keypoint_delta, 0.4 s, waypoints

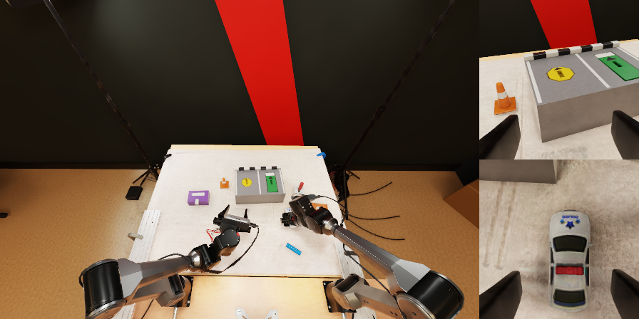R 214 814 331, -5 91 42, 99 0 12, 67. L -30 726 329, 25 24 94, 97 -1 -25, 68. Camera 876, -2 77 63, 100 3 0

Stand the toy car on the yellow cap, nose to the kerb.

R500542520498501498507500497 L500500500505500499496500501
